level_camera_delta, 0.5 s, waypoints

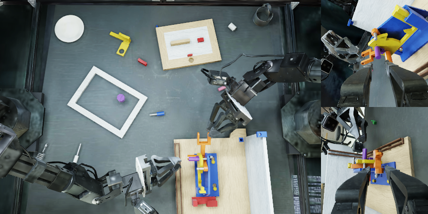R 136 732 85, -67 42 -62, -2 82 58, 22. L 43 742 -2, 94 18 28, -1 86 -50, 19. Camera 857, 0 98 20, 100 0 0

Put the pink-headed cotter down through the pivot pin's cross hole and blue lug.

R515491514500500500499 L502486496499500497498
